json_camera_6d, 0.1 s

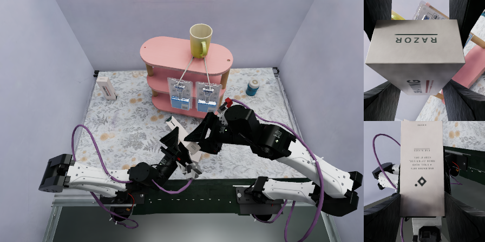R 35 68 673, -79 -2 62, 51 55 66, 55. L -1 49 716, 60 -78 18, 51 55 66, 56. Camera 949, -2 -51 -86
{"right": {"position": [0.035, 0.068, 0.673], "rotation": [0.354, -0.833, 0.425, 0.506, 0.552, 0.663], "gripper": 0.055}, "left": {"position": [-0.001, 0.049, 0.716], "rotation": [0.614, 0.309, -0.726, 0.509, 0.548, 0.664], "gripper": 0.056}}

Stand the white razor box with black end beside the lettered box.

{"right": {"position": [0.035, 0.069, 0.673], "rotation": [0.354, -0.833, 0.425, 0.507, 0.553, 0.661], "gripper": 0.085}, "left": {"position": [-0.001, 0.049, 0.715], "rotation": [0.614, 0.310, -0.726, 0.510, 0.547, 0.664], "gripper": 0.049}}
